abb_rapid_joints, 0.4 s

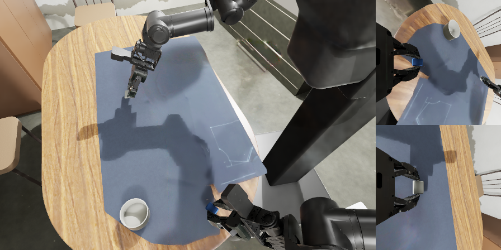R joints -22 -17 8 -68 -26 54 -7, 537 -321 35, 49 -3 -87, -6 -100 0, 49. L joints 29 42 -8 -106 5 19 -30, 277 243 37, 39 -47 -79, -77 -64 0, 27. Camera 390 397 749, -10 -57 -82, -99 17 1
T_ROB_R: MoveAbsJ [-22.1,-17.0,7.8,-68.2,-25.9,54.4,-6.8], vmax, fine, tool0;
T_ROB_R: g_MoveTo 49.0;
T_ROB_L: MoveAbsJ [29.0,41.6,-8.3,-105.8,4.9,19.4,-29.8], vmax, fine, tool0;
T_ROB_L: g_MoveTo 27.1;

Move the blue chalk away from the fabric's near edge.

T_ROB_R: MoveAbsJ [-29.3,-15.0,10.5,-56.2,-23.8,49.3,-5.0], vmax, fine, tool0;
T_ROB_R: g_MoveTo 36.8;
T_ROB_L: MoveAbsJ [25.8,41.5,-7.5,-99.9,4.9,15.8,-32.4], vmax, fine, tool0;
T_ROB_L: g_MoveTo 16.5;
